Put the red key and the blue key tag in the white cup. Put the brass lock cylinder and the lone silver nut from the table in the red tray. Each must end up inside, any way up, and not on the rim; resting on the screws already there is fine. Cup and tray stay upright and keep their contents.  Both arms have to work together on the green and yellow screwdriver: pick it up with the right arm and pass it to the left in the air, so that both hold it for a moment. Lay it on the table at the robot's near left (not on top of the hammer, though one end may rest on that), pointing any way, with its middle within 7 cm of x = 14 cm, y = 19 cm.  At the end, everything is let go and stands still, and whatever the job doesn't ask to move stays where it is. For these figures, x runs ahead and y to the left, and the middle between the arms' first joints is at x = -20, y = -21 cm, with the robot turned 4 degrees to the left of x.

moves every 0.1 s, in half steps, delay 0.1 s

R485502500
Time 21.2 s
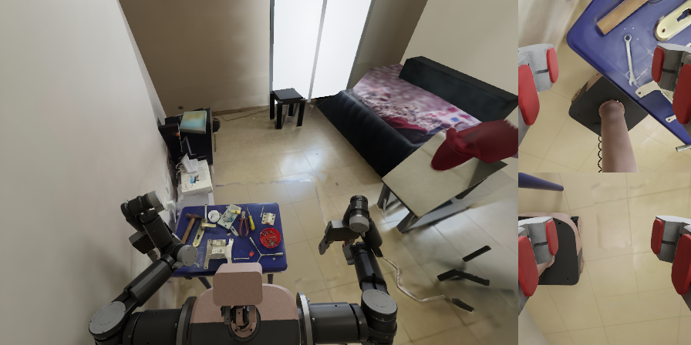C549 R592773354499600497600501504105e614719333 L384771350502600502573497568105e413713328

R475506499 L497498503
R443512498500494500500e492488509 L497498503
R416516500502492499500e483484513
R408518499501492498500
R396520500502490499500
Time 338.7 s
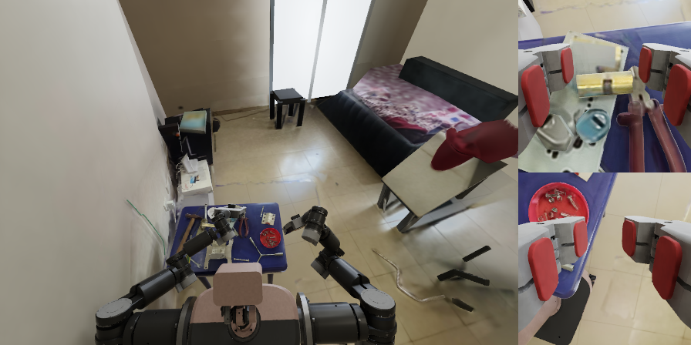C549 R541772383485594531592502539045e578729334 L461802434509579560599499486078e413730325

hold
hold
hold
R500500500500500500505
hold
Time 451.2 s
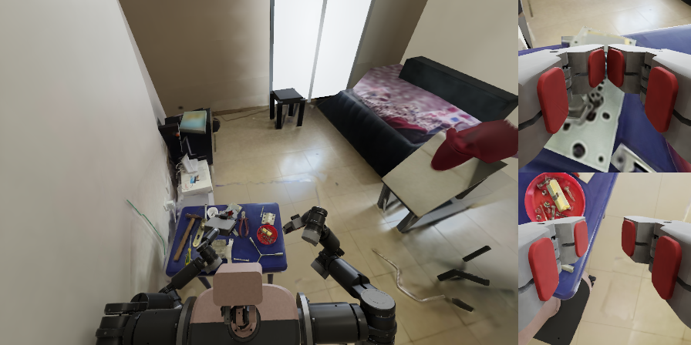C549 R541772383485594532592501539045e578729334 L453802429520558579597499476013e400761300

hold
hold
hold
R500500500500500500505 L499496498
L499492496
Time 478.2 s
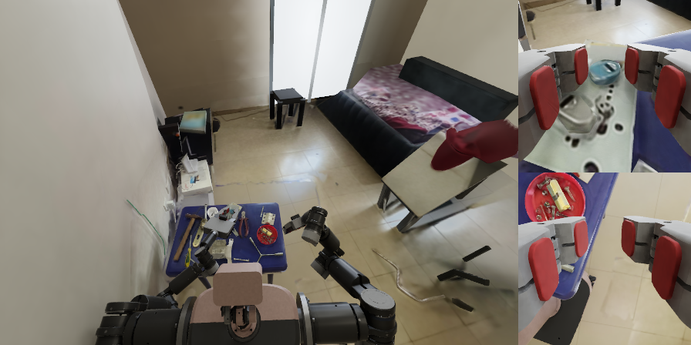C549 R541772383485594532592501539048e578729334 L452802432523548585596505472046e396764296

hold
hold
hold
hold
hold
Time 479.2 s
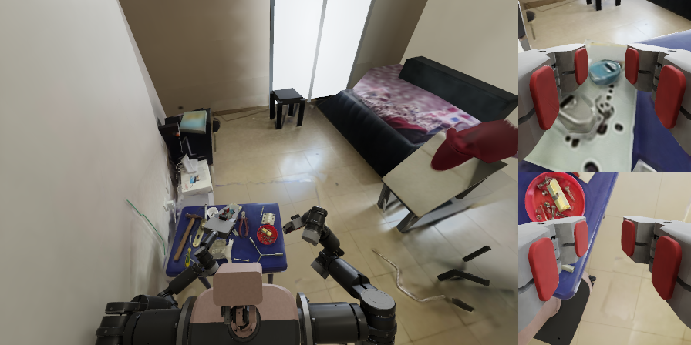C549 R541772383485594532592501539047e578729334 L452802432523548585596505472046e396764296

hold
L502496499500500500509
L500492500500500500509
R500500500500500500505 L500492500
L500492500
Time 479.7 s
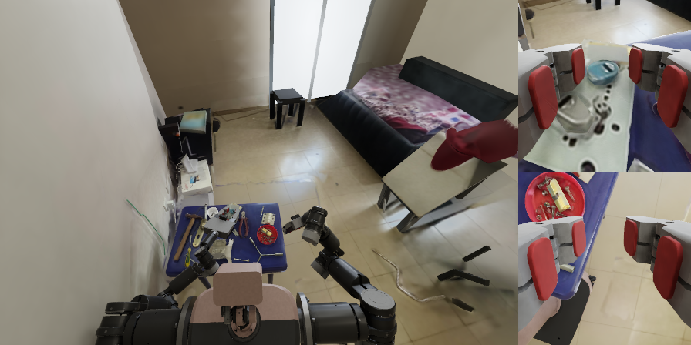C549 R541772383485594532592501539047e578729334 L453802432523549584596504472051e396764296

L499496504
R500500500500500500505 L500498508
L502498506
hold
L500498500500500500508
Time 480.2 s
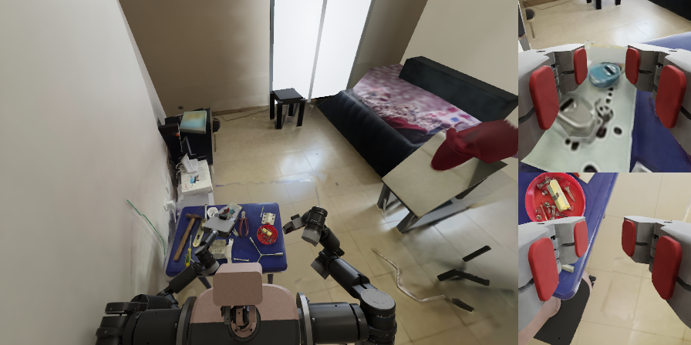C549 R541772383485594532592501539046e578729334 L453802432523549584596504472056e396763297

hold
hold
L498500501500500500505
R500500500500500500505
hold
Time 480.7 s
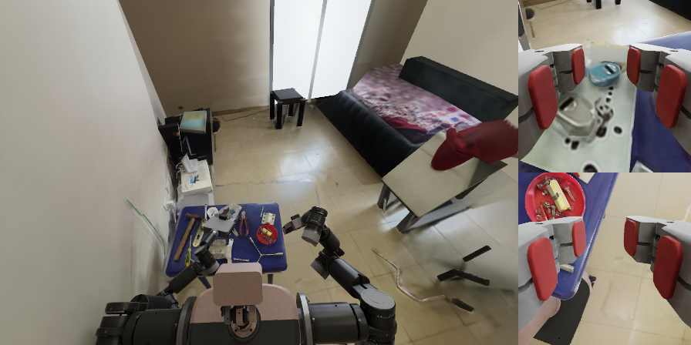C549 R541772383485594532592501539048e578729334 L453802432523549584596504472051e396763297

L500500500500500500506
hold
hold
L500500500500500500507
hold
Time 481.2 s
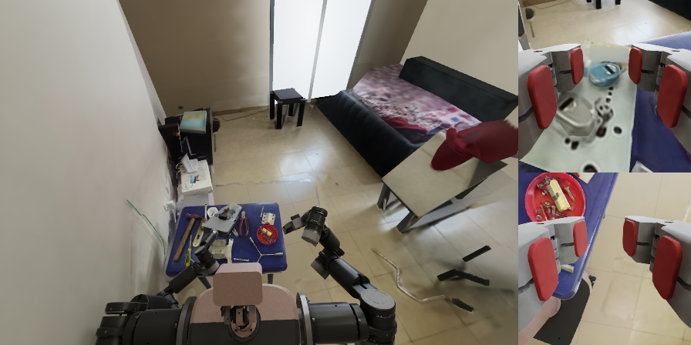C549 R541772383485594532592501539044e578729334 L453802432523549584596503472055e396763297

R499500498500500500505
L500500500500500500507
hold
hold
L500500500500500500507
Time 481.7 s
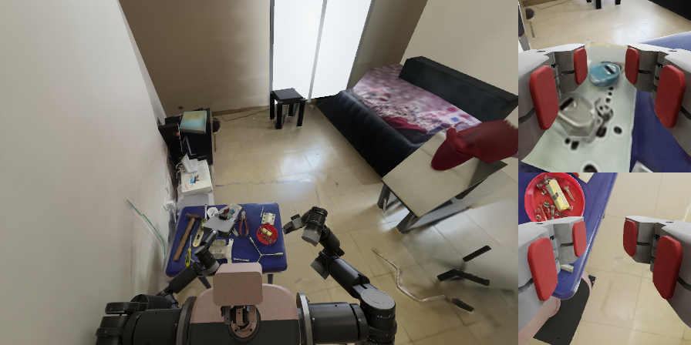C549 R541772383485594532592501539048e578729334 L453802432523549584596504472056e396763297

hold
hold
R500500500500500500505 L500500500500500500506
hold
hold
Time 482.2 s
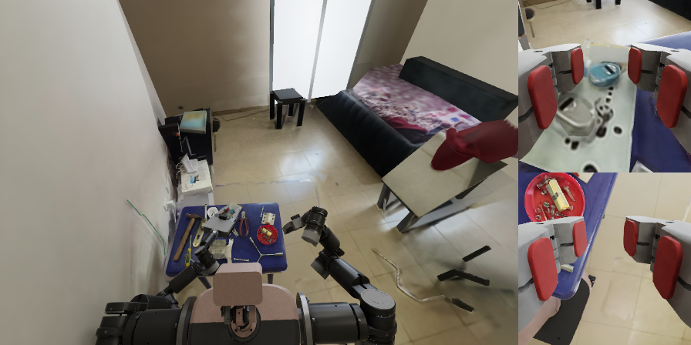C549 R541772383485594532592501539043e578729334 L453802432523549584596504472047e396763297

R500500500500500500505 L500500500500500500507
hold
hold
L500502500500500500506
hold
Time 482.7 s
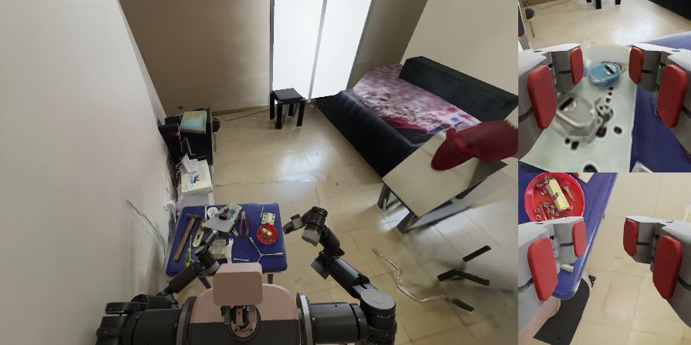C549 R541772383485594532592501539048e578729334 L453802432523549584596503472054e396763297

L501502502
L501502502500500500507
L500502500
L500502500
L500504500500500500507
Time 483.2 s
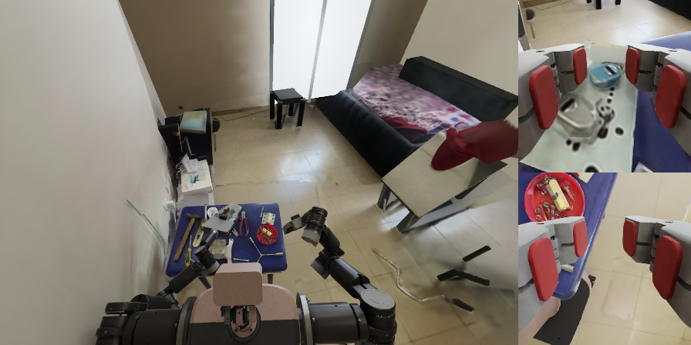C549 R541772383485594532592501539044e578729334 L453802433523549584596504472052e396763297

R500500500500500500505 L500504500
hold
L500504500
R500500500500500500505
L498504501
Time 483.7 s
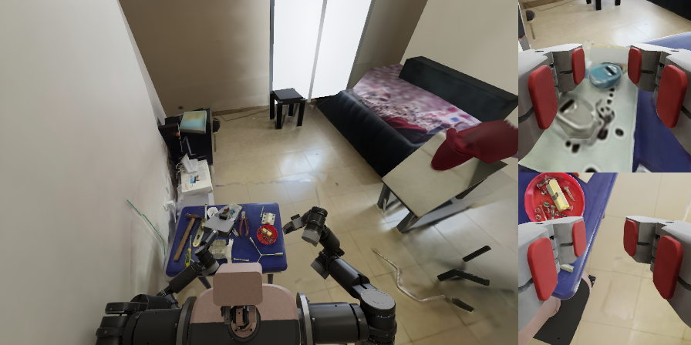C549 R541772383485594532592501539048e578729334 L453802433523548585596504472053e396763297

hold
L500504500
hold
hold
L499504498
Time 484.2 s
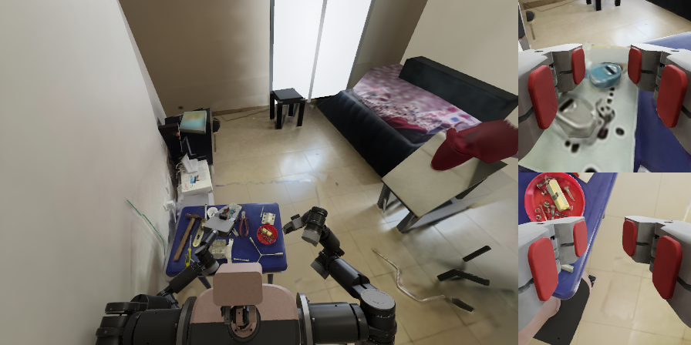C549 R541772383485594532592501539045e578729334 L453802433523548585596504472053e396763297

L499504498
hold
hold
R500500500500500500505
L500500500
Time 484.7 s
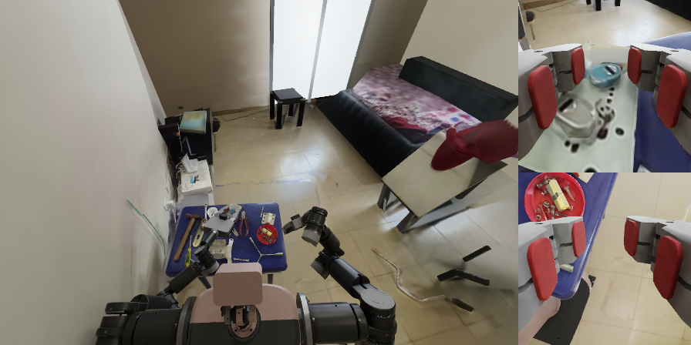C549 R541772383485594532592501539048e578729334 L453802433523548585596505472053e396763296

hold
L500500500
L500498500
hold
hold
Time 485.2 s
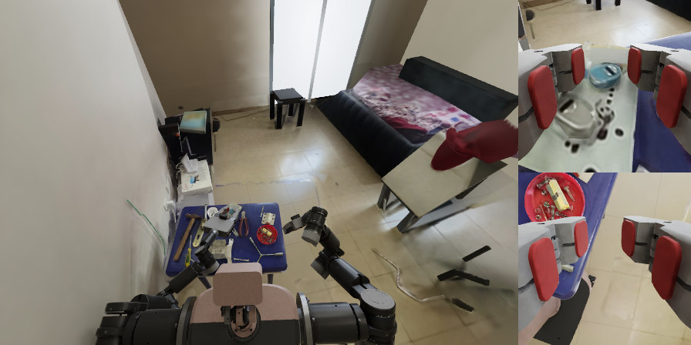C549 R541772383485594532592501539045e578729334 L453802433523548585596504472053e396763297

hold
hold
hold
R500502500500500500505
hold
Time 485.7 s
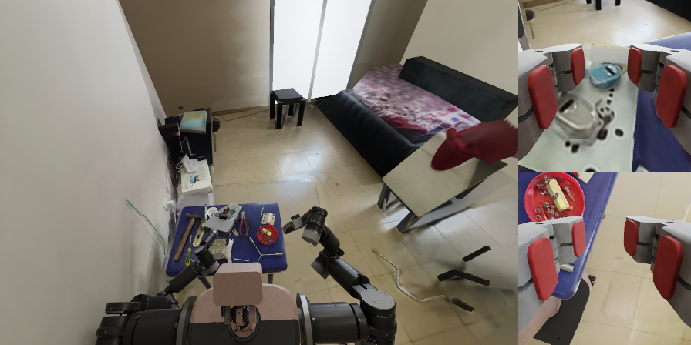C549 R541772383485594532592501539048e578729334 L453802433523548585596504472053e396763297

hold
R500500500500500500506
hold
hold
hold
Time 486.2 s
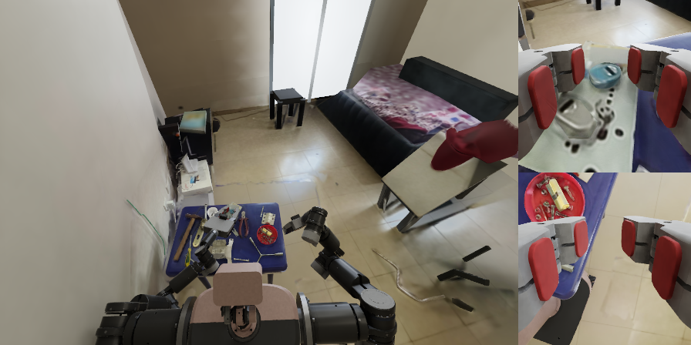C549 R541772383485594532592501539047e578729334 L453802433523548585596504472053e396763297

hold
hold
hold
R500500500500500500505
hold
